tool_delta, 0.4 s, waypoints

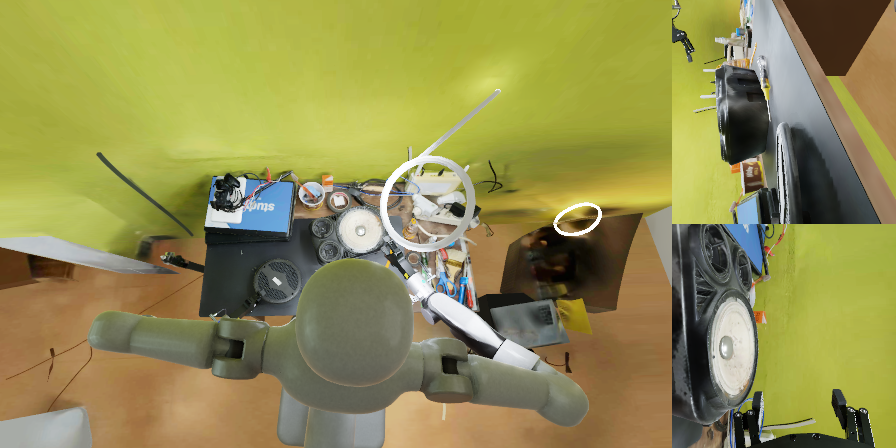R 181 1098 348, -55 15 82, -4 -99 15, 69. L -249 1269 212, 66 31 68, -21 95 -23, 22. Camera 1317, 1 93 36, 100 -1 0

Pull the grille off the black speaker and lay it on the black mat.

R500500500500500500501 L500497499486500501535
